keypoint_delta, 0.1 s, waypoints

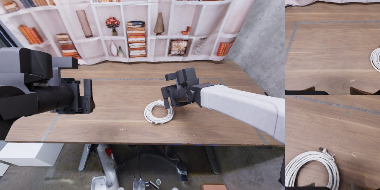R 148 470 379, -17 74 64, 96 -1 26, 74. L -214 320 251, 2 67 74, 100 0 -3, 73. Camera 544, -1 72 69, 100 1 0

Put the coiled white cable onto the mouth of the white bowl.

R497516501500505491498505494 L500500500
